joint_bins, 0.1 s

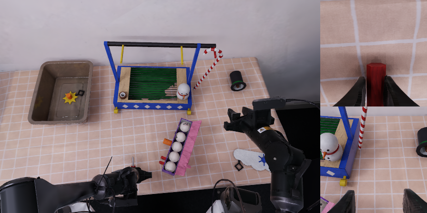R joints -18 44 -42 26 45 -31, 250 -306 263, 77 6 -63, 6 -100 -2, 39. L joints -73 96 -44 17 39 95, 118 50 26, 21 0 -98, 3 100 1, 16. Camera 4 -29 856, 43 -5 -90, -8 -100 2

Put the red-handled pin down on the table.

128 128 128 128 128 128 102 128 128 128 128 128 128 0
